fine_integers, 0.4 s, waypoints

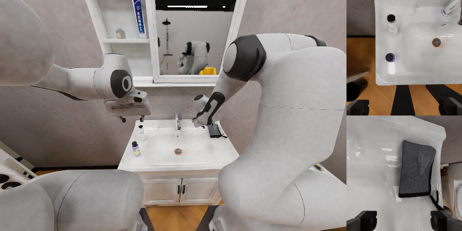R 547 -277 80, 6 -42 -91, -5 -91 42, 60. L 333 216 304, 2 -1 -100, 1 -100 1, 78. Camera -98 25 612, 83 -3 -55, -3 -100 0
54741,-27662,7961,27074,-485,981,5964,33285,21550,30393,31324,92,267,7778

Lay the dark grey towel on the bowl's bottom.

56112,-28110,6310,26541,-587,1106,5944,33284,21550,30392,31324,92,267,7778
